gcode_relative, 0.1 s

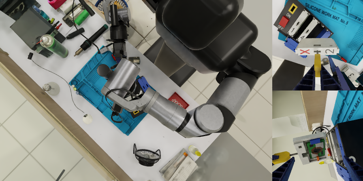R 285 -142 156, 71 69 -17, -21 -2 -98, 92. L 325 -63 266, 0 0 -100, 42 -91 0, 11. Camera 352 21 1051, -6 -5 -100, -69 72 0

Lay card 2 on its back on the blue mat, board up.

T1 G91 G1 X1.9 Y2.1 Z0.6 A0.2 B-0.8 C0.0 S99.9
T2 G91 G1 X0.3 Y-0.3 Z0.2 A-0.1 B0.0 C2.0 S0.0
